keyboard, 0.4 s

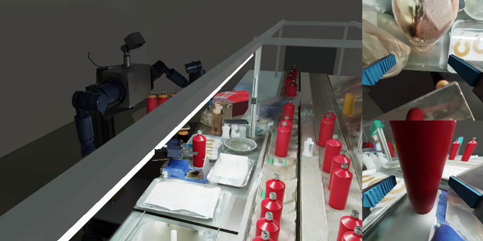R 71 780 1648, 98 17 14, 14 0 -99, 91. L 205 688 2171, 26 96 -8, -28 -1 -96, 92. Camera 881, 0 34 94, 100 0 0

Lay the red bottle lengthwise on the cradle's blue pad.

R> d20 f3 w2 L> w1
